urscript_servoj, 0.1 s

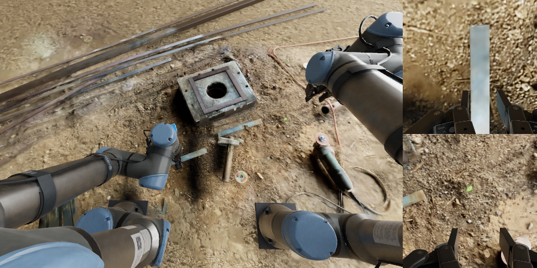R joints -92 -93 -111 -65 90 -2, 473 -452 231, 0 0 -100, -2 -100 0, 49. L joints -101 -92 -151 -27 90 -123, 266 115 43, 0 0 -100, 93 36 1, 35. Camera 77 -7 820, 37 1 -93, 2 -100 -1
servoj([-1.6140, -1.6304, -1.9419, -1.1398, 1.5760, -0.0334]) # right
rq_move(114) # right
servoj([-1.7562, -1.6120, -2.6358, -0.4650, 1.5747, -2.1398]) # left
rq_move(153) # left

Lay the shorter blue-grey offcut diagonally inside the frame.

rq_move(113) # right
servoj([-1.7626, -1.6856, -2.6486, -0.3804, 1.5799, -2.1524]) # left
rq_move(152) # left
